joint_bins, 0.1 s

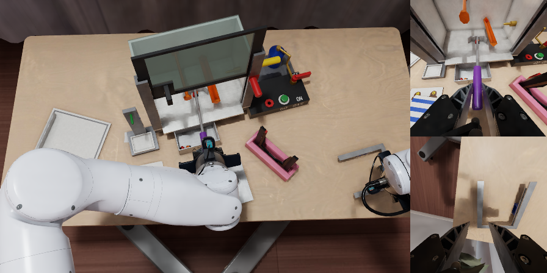R joints -37 -6 13 -101 -21 10 69, 330 -464 77, 6 -25 -96, 97 23 0, 36. L joints -3 -79 33 -104 -144 -27 69, 436 -11 102, 63 7 -78, 11 -99 0, 18. Camera 174 7 990, 32 -2 -95, -5 -100 0

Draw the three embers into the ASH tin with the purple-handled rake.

128 128 128 128 128 128 128 111 127 129 130 121 131 124 129 0
